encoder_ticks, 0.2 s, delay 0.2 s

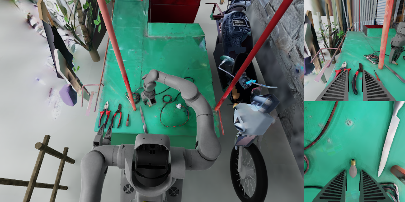R joints 40 -2 -115 -58 -29 52 44, 520 54 21, 10 4 -99, -44 90 -1, 35. L joints 139 -3 -18 -147 -16 -10 -12, 263 310 142, 94 0 -35, 0 -100 0, 35. Camera -158 -4 1291, 48 2 -88, 5 -100 1
2500,2029,738,1394,1716,2636,2544,35,3628,2016,1849,372,1871,1935,1911,35

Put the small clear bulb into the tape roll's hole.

2498,2031,738,1396,1715,2636,2543,23,3628,2016,1849,372,1871,1935,1911,36
